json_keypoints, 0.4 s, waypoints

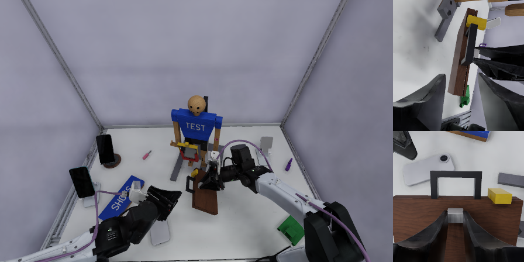R 270 -45 173, 2 95 -32, 100 -5 -8, 20. L 210 57 191, 84 -36 -40, 24 -41 88, 40. Camera -79 -18 836, 69 -1 -72, -2 -100 0
{"right": {"points": [267.7, -158.5, 211.7, 250.6, -43.9, 174.7, 290.3, -45.9, 171.4]}, "left": {"points": [108.8, 100.6, 239.0, 217.1, 44.8, 217.7, 202.7, 69.2, 164.8]}}

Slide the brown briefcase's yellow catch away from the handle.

{"right": {"points": [267.7, -158.4, 211.7, 253.8, -44.0, 174.4, 287.0, -45.7, 171.7]}, "left": {"points": [136.1, 120.7, 239.1, 228.4, 68.4, 175.4, 192.8, 91.7, 133.0]}}
